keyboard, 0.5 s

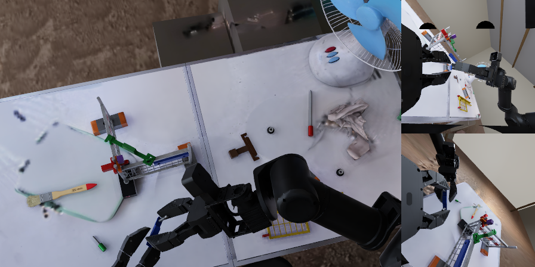R -100 965 117, -78 61 -12, 26 50 83, 71. L -114 985 101, 53 6 85, 74 45 -50, 28. Camera 1112, 0 94 34, 100 0 0

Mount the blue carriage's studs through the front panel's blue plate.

R> x41 L> d3 w5 x28
